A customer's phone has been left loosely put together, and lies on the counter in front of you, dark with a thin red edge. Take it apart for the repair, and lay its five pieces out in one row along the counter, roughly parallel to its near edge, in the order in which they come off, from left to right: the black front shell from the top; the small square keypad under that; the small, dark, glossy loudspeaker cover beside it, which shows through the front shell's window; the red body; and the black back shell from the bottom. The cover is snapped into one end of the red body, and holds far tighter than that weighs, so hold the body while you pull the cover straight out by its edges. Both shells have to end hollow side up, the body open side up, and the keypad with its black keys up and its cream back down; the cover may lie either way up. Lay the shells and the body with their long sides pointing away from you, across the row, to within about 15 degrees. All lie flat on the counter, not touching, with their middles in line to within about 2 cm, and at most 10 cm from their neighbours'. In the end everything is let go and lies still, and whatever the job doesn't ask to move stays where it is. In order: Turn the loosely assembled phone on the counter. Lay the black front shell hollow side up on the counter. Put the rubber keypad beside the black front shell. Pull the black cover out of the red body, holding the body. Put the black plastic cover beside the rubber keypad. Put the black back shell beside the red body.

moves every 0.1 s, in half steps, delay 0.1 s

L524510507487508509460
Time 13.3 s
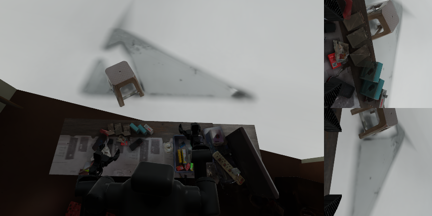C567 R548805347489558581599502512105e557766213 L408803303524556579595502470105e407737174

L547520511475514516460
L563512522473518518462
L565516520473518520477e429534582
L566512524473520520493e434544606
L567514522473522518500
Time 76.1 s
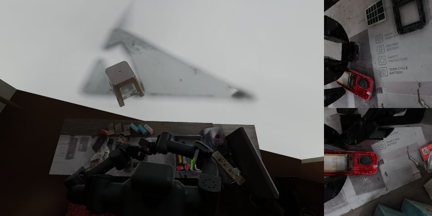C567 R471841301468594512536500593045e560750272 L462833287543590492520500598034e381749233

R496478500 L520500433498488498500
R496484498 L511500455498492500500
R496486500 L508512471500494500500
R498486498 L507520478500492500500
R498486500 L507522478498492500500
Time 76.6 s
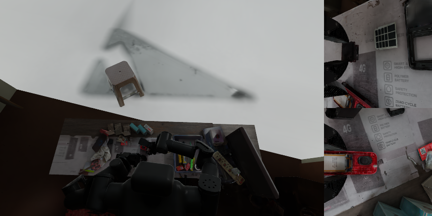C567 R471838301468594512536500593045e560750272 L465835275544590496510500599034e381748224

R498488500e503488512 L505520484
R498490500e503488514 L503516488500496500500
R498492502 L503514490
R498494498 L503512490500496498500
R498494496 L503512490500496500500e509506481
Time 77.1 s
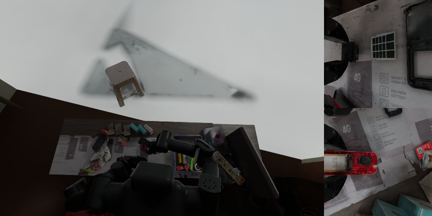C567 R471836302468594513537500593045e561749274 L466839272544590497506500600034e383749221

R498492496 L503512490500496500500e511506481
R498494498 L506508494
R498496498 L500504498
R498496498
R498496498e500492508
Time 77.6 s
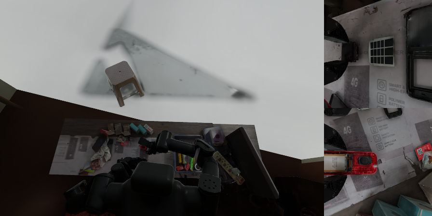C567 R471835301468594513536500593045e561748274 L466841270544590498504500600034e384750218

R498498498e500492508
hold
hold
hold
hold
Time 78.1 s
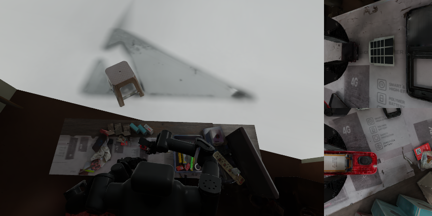C567 R471834302468594513536500593045e561748275 L466841270544590498504500600034e384750218

hold
hold
hold
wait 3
L500500500500498500515
L500500500500498500515
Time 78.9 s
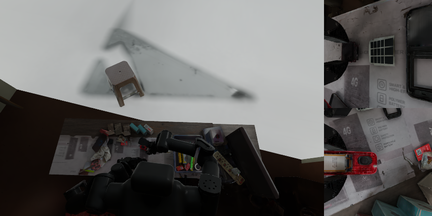C567 R471835301468594512536500593045e561748275 L467841270544590499504500600035e384750218

L500500498500500500512
hold
hold
hold
hold
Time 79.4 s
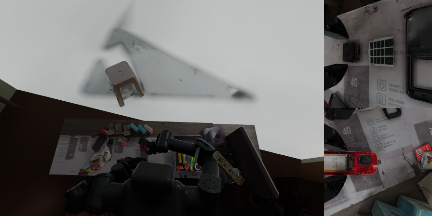C567 R471835301468594512536500593045e561747276 L467841270544590499503500600048e383749218

hold
R503498490500484500490 L494480500
R507498480500466500490 L488460501
R511498479502458498490 L470452506500506506516
R511498479502458498490 L458454507503514512516
R511498477502460500490 L454464527505516514512
R513498477502460500490 L454472539505516514505
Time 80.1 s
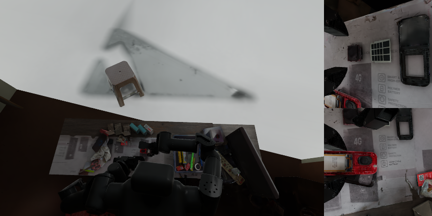C567 R472834296465594502507501600045e564739282 L460832271539592496509500600061e378745221

R515500475502458498490 L457484555505516514500
R513498475502458498490 L464492560505516514500
R511498475500458498490 L466500566505514516500e508510540
R509498475500458500490 L468502564505514516500e510510539
R511500477502460500490e499478512 L472502564505516514500
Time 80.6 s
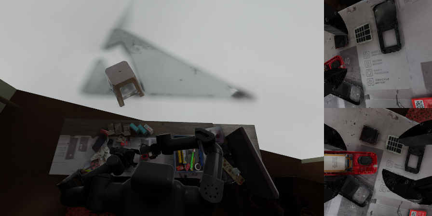C567 R475834290467594489471500596045e564730289 L450829283526596494524500597064e377744231

R513500475502460498490e499482510 L468502566505516514500
R508498469500460500490 L468500568505516514500
R508498473500458500490 L468500566505516514500
R513500475500458498490 L482500541502508508500
R513500479500460498490 L495500516
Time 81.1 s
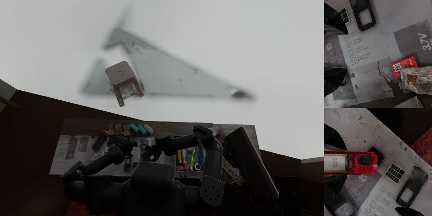C567 R477834283473594479438500579045e563724292 L442829298514599494537500593064e378745241

R511500477500460500490e490494505 Le493490514
R511502477502460500490e492500502 Le491486517
R508504473500460500490 L496498504
R508506471500460500490
R509510481500460500490
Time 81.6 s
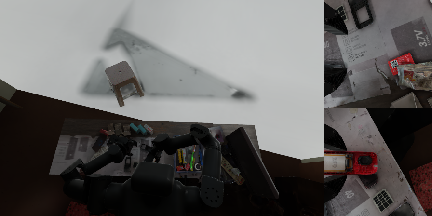C567 R480834277482594471414499551045e560722294 L442830299513599494537500593064e378743244

R511516481500458498490e480516497
R507520490502462498490e481526491
R497518486498472500490 Le493486514
R493514490498476500490 Le491486515
R498514498500476500490
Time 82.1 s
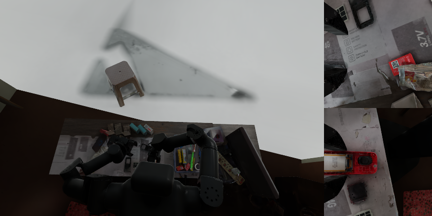C567 R481837274493594466402500521045e554724294 L442830299514599494537500593064e377742245

R502516496500476500490e489528487
R502516498500478500490e491536483
R494512492498486502490
R494506498500492500490
R494500496
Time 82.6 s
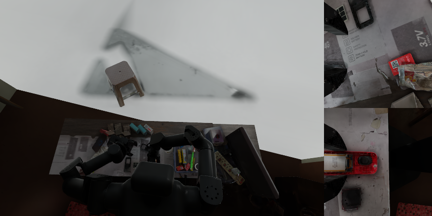C567 R482841274499594466400500503045e551728292 L442830299514599494537500593064e377742245

R496500496
R496500496e504508496
R498500496e504508496
R496500494
hold
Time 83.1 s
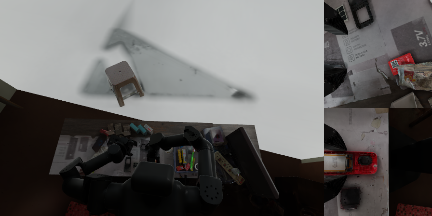C567 R482841274499594466400500502045e550729291 L442830299514599494537500593064e377742246

hold
R498500500500500500514
R500500500500500500514
R500500500500500500511
hold
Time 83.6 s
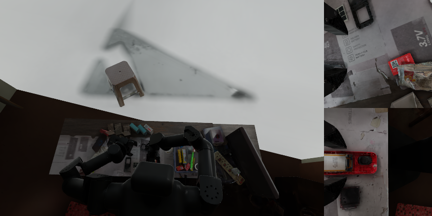C567 R481841274499594466400500502055e550729291 L442830299514599494537500593064e377742246

hold
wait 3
R500474500
R500450500
R498432496504502502500
R499428488506504502500e550488499
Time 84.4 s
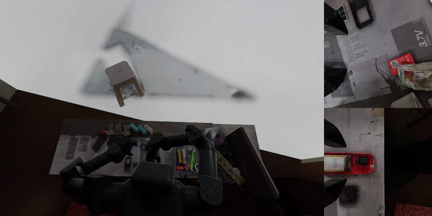C567 R482835273499594466400500503057e553727292 L442830299514599494537500593064e376741246

R501428478504504500500e550496493
R511434475504506502500
R525436476506504502500 Le495490510
R535440484506504500500 Le495490512
R545452489506504502500
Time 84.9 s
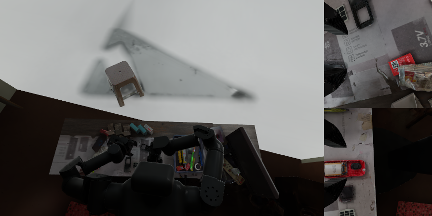C567 R486818268499596470400501507057e566722292 L442830299514599494537500593064e376741246

R560464494506504502500
R568470494506504500500
R570478496506504498500 L522506499502500502500
R572486498504506498500e572482466 L542510501502500506500
R574492500504506498500e574484458 L556512501502502504500
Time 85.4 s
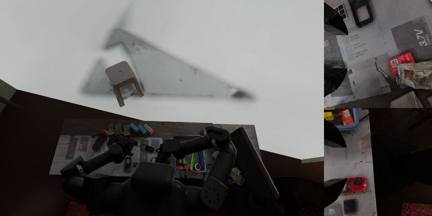C567 R501810267497597476401500511057e582715287 L444830299512599495537500593064e378742248

R574492496504504500500 L552512505502500504500
R574492494506504500500 L548514503502500506500e542524534
R572492498506506500500 L550512505502500506500e542520538
R572492496504506500500 L548512505502502506500
R574492500504504498500 L551512507502502506500
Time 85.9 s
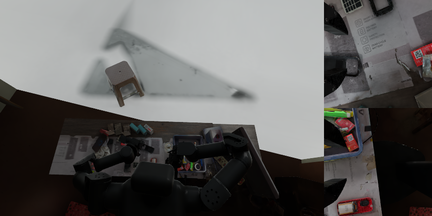C567 R519809267497598481401500515057e599710275 L457833300507600497537500593064e388750254

R568494500504504498500 L546512503502500506500
R542496499 L530508504
R534496498502504500500 L522508503500500504500e520498531
R534496500 L518508505e520494535
R534496500502502500500 L522504507502502504500
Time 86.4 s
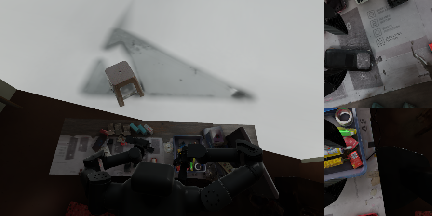C567 R532807267497599484402500518057e609705264 L466836300504600498537500593064e397754259

R526496500 L516504505
R520498499502502500500 L514504503
R516498499e514500471 L510504503
R514498499e512500473 L508502504502500502500e508490528
R514498499502502502500 L508502502e508486532
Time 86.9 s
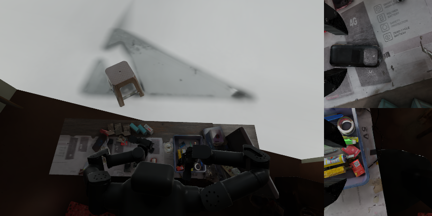C567 R538807266497599485402500519057e614704256 L470837300502600499537500593064e402754262

R514498501 L508500506
R514498497 L508502504502500502500
R506500500 L504502504
Le505494512
L498500504
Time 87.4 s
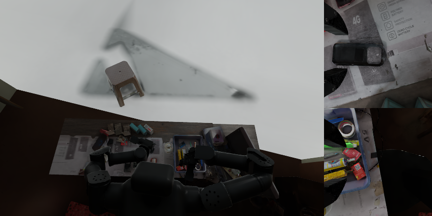C567 R541806266497599486402499520057e615703252 L472837301501600500537500593064e403753266

L496500502
L498500502
hold
hold
hold
hold
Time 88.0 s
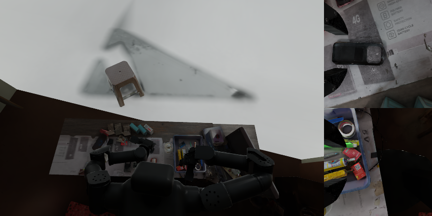C567 R541806266497599486402499520057e615703252 L472837301501600500537500593064e404752267

L500510502
L500520504500502502500
L502528502
L504528498
L502522496
L502516498e506498508
